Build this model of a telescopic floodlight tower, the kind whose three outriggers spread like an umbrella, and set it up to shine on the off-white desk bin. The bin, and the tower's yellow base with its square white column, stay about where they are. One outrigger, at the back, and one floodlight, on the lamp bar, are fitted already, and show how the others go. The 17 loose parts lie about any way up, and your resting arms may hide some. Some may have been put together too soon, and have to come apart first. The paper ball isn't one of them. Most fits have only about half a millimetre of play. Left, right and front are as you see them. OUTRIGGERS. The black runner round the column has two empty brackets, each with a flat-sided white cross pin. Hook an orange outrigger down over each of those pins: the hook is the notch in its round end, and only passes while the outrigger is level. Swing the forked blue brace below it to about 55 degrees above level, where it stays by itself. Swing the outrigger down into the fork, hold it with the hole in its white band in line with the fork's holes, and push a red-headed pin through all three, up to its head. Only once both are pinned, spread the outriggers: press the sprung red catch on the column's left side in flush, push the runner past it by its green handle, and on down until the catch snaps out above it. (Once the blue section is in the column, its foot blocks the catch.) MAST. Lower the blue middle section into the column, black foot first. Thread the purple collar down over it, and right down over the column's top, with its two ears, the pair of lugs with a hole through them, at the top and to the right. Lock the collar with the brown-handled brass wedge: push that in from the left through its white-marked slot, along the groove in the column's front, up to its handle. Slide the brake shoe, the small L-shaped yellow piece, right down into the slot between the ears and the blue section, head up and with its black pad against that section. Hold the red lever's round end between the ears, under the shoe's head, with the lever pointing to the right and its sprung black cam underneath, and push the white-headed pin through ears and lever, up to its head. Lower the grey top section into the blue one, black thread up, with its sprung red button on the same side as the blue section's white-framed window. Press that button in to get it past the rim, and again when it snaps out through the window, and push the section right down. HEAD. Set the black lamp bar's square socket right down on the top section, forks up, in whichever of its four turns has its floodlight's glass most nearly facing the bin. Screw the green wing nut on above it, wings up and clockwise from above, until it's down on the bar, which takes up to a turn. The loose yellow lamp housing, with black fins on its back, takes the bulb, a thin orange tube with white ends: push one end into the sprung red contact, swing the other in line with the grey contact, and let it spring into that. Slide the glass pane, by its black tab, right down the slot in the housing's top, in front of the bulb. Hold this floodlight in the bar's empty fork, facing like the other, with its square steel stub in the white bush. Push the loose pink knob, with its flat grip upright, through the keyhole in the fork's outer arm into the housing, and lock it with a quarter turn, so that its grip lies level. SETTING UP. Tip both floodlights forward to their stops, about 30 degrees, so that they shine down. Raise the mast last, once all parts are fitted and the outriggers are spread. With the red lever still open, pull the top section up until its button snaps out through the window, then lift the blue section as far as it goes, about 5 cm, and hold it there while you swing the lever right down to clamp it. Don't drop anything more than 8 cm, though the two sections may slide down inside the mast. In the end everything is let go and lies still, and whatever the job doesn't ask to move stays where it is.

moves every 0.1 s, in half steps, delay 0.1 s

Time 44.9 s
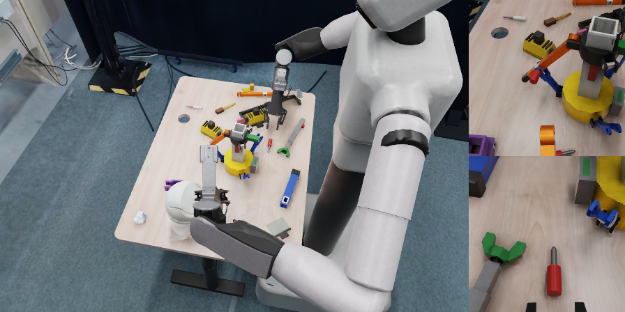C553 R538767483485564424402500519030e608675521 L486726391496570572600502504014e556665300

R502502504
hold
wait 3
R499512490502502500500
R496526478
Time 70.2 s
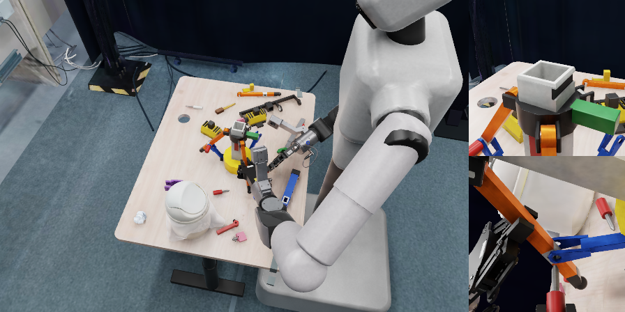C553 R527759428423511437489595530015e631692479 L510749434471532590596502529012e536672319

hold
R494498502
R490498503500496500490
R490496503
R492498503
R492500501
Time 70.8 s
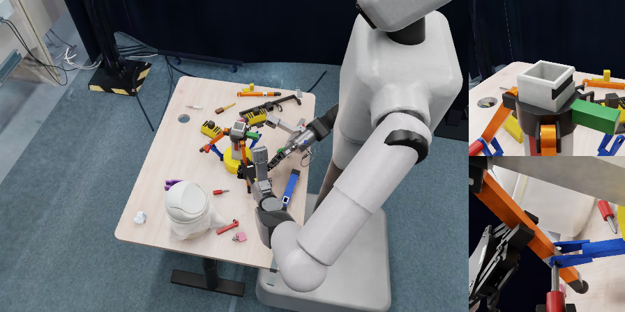C553 R526759428425511435489595530015e630692480 L510749434471532590596502529012e536672319

R492500499
R492500499
R492498497
R490498497
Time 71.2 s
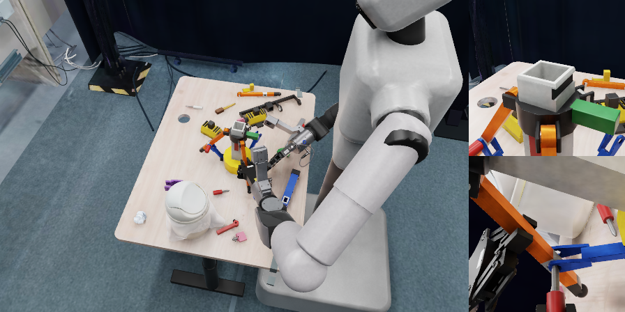C553 R525759428425512435489595530015e629693480 L510749434471532590596502529012e536672319

R488498497
R486498497
R500500500
R500500500
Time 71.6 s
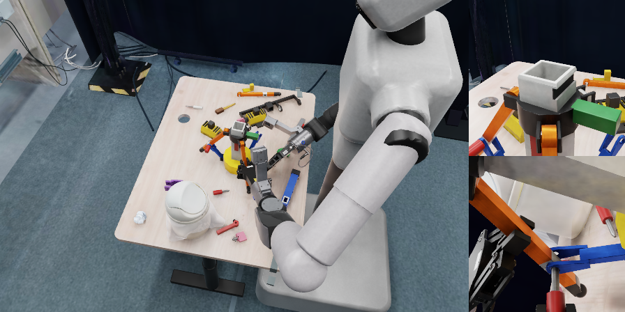C553 R524759428425512435489595530015e629693480 L510749434471532590595503530012e536672319

hold
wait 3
R502498502
R506498502
R506500502
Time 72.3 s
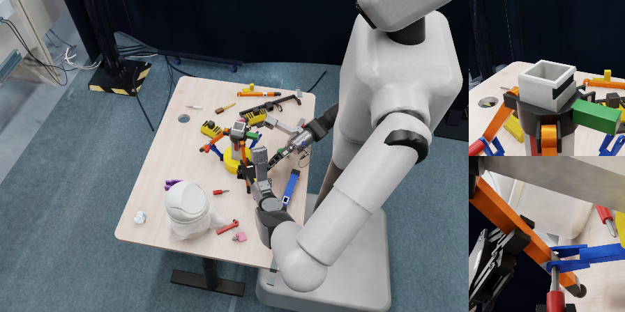C553 R524759428425511435489595530015e629693479 L510749434471532590595502530012e536672319

R504500502
hold
hold
hold
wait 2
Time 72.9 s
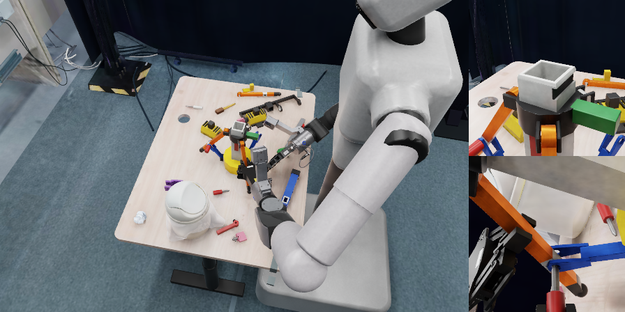C553 R525759428425511435489595530015e629693480 L510749434471532590595502530012e536672319

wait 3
R500498502500496498490
R500496504502492498490
R498496504502490498490
R496496502502490500490
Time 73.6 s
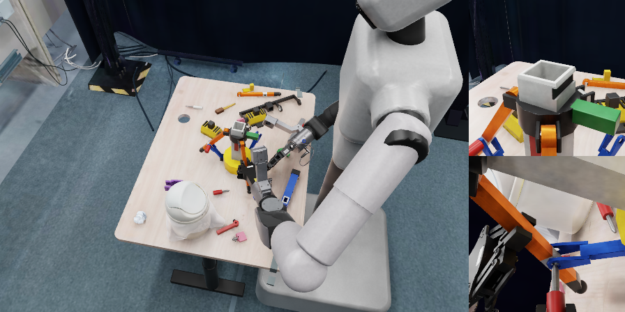C553 R525759429428513432489595530015e628693482 L510749434471532590595502530012e536672319

R496498500502490500490
R498498498502490500490
R496498498
R492498495
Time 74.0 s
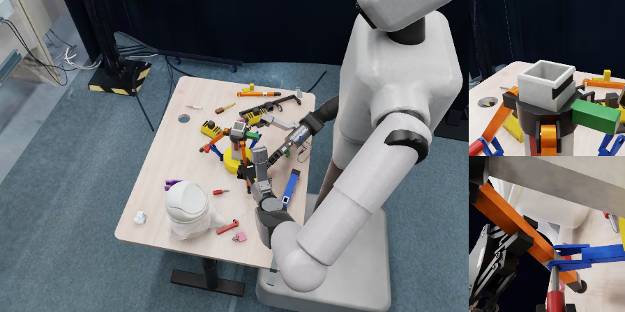C553 R524759429431514429487594531015e627693484 L510749434471532590595502530012e536672319

R490498493
R490498495
R486498493
R480498493
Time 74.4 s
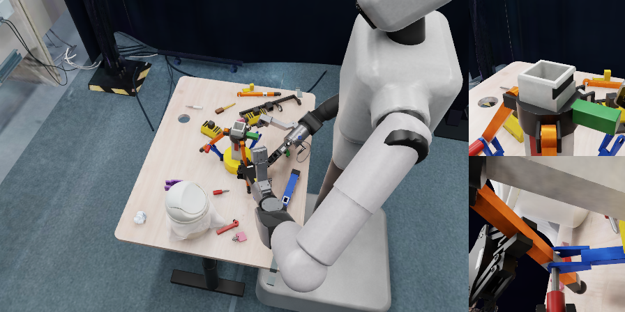C553 R524759429432514428487594531015e626693484 L510749434471533590595502530012e536672319

R500500500
R500500500
hold
hold
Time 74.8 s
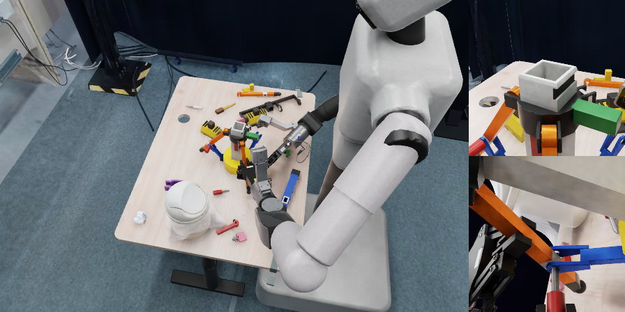C553 R524759429432514428487594531015e626693484 L510749434471533590595503530012e536672318

hold
R502500500
R506500500
R504500500
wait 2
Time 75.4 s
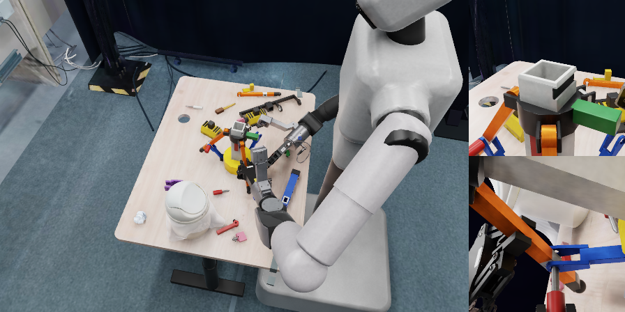C553 R524759429432514428487594531015e626693484 L510749434471533590595502530012e536672318

hold
R502498500500502498490
R502496498500508500490
R502496498498508500490
R502496496498508500490
R496498500
